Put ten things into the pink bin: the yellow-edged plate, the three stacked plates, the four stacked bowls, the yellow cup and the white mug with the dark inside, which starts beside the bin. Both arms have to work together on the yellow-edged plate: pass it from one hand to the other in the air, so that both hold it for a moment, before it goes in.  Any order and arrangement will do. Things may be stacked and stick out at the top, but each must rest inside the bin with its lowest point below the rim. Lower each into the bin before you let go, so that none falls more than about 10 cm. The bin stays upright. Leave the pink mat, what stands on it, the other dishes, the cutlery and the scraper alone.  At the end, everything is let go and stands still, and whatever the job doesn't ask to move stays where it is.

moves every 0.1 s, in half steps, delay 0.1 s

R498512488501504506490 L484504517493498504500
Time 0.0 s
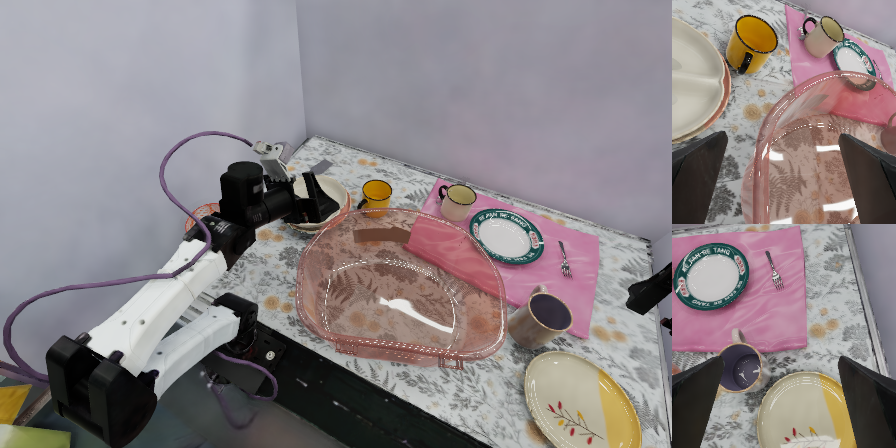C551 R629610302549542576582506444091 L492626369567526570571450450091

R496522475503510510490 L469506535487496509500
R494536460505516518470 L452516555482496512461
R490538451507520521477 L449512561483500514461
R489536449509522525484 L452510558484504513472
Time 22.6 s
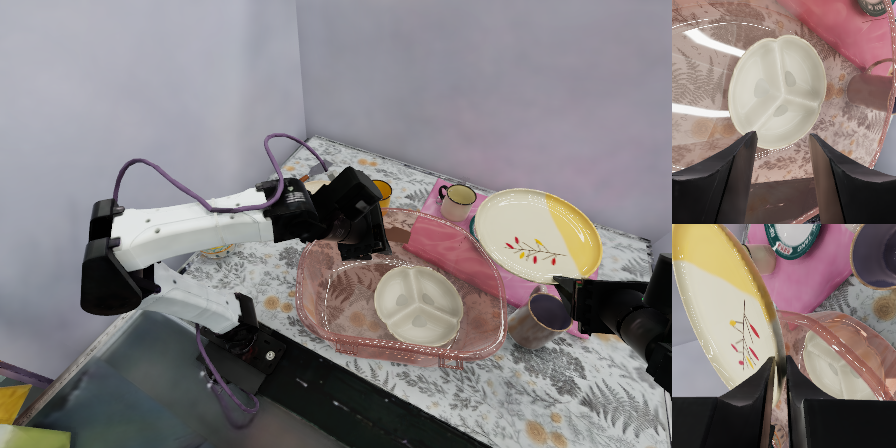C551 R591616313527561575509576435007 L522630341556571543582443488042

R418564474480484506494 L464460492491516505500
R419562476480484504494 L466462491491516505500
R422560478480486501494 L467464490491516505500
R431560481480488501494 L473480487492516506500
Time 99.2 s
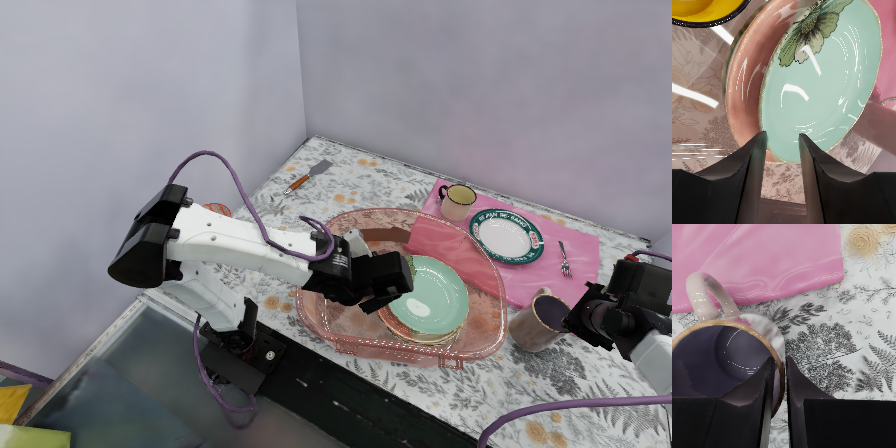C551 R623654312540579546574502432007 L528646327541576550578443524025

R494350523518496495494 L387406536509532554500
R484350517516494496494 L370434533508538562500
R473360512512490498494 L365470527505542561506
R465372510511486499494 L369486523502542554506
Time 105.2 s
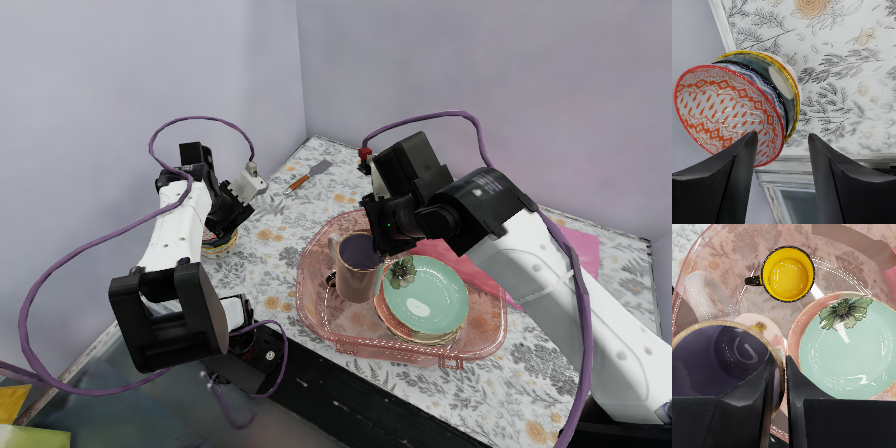C551 R519616333474580555591502541007 L433650370505587548571531436041

R479464507512494509494 L507502501
R479464507512494509494 L506502499
R479464507512494509494 L506502499
R479464507511494512494 L504502500
R478464505511494512494 L504502500
R479464507510494510494 L504502500
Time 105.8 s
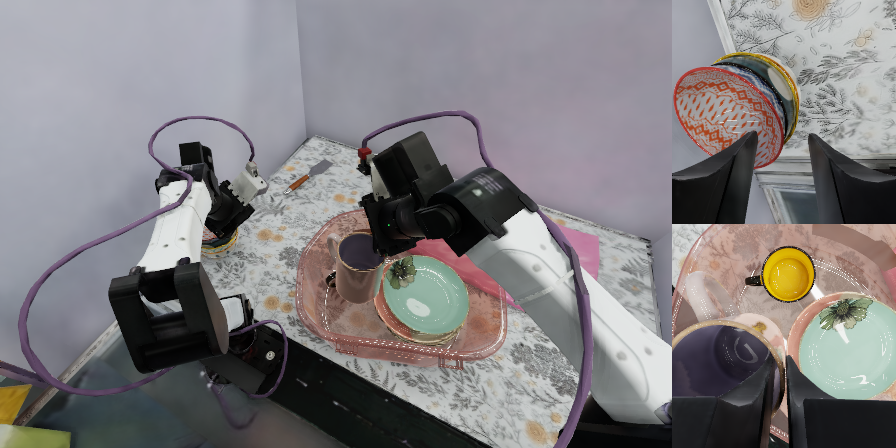C551 R519616334473579555591503541007 L434650370506587549570531436041

R480466506510496510494 L504502500
R480466506510496510494 L504502500
R482472505509496509494 L504502500
R482472505509496509494 L504502498
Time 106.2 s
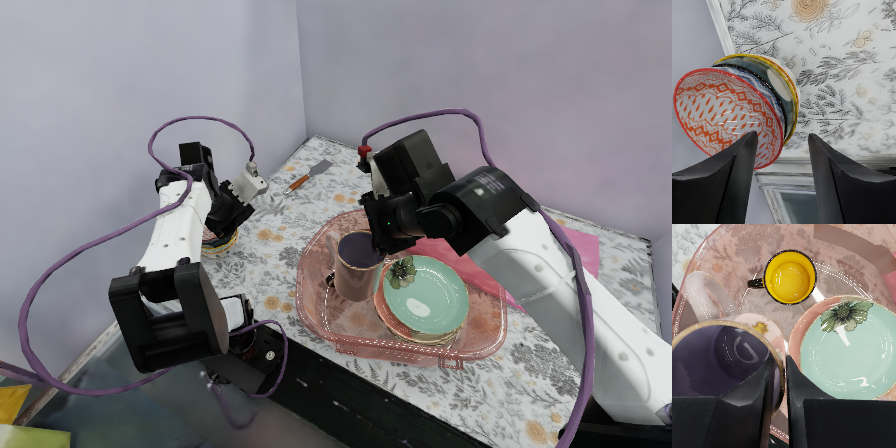C551 R518615334473579555591503541007 L434650370507587549570530436041

R482472505509496509494
R482472505509496509494
R484472504509496509494
R485472506509496509494
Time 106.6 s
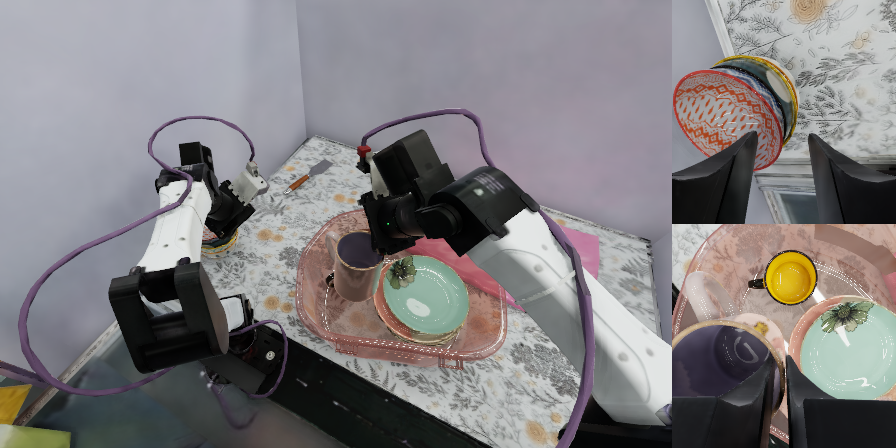C551 R518615334472578556591503542007 L434650370507587549570530435041

R488476504508498507494
R493478504506498506494
R495480503505498504494
R495480503505498504494
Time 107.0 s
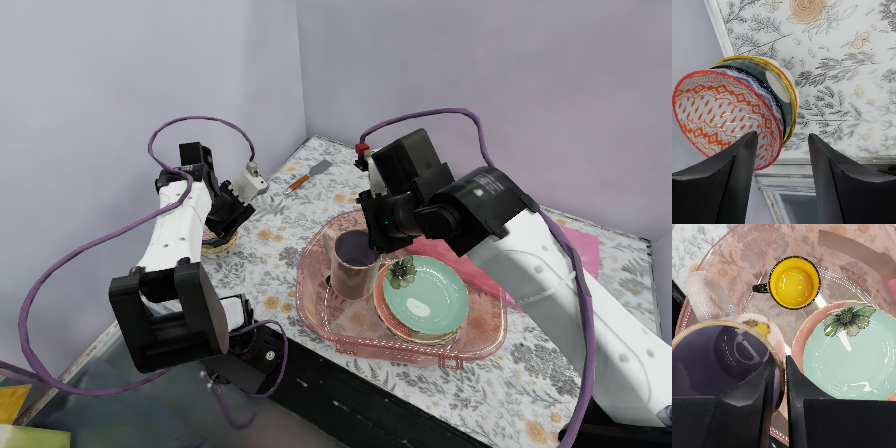C551 R517614334470577556590504543007 L434650370507587549570530435041

R496486502
R497492499
R497494499
R497494499
R496522497
R495552496499500503494
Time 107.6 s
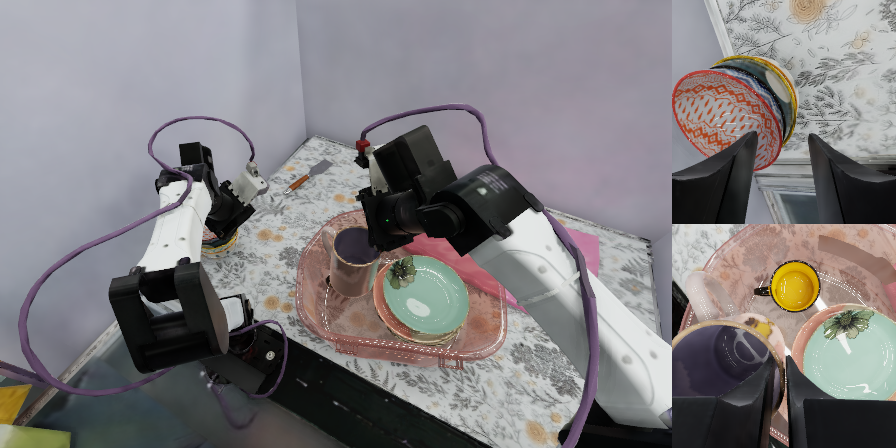C551 R516613335470576557590504543007 L434650370507587549570530435041

R494580494
R495584491
R493566495505502509494
R489528501511502512494
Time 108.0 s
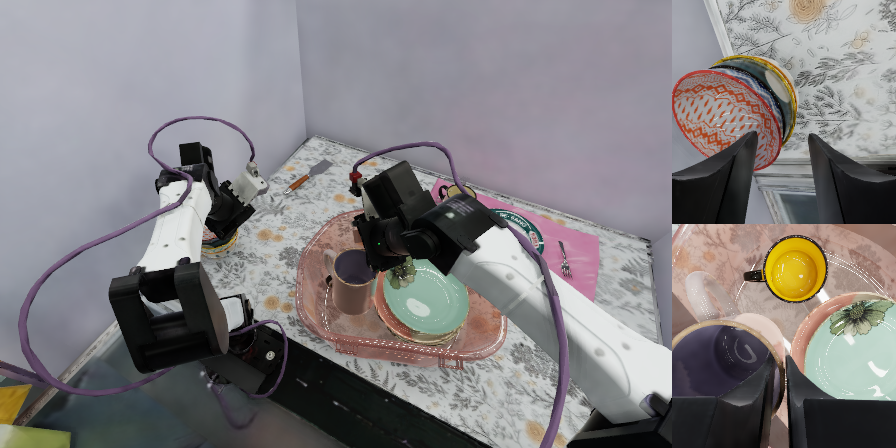C551 R517632333473582551590502543007 L434650370508587548570530435041

R488524504512504514494 L498506501504500498500
R489532506512504514494 L497510499507500496500
R494552501509504513494 L496514500512500493500
R497542499506504511494 L495504507516500496500
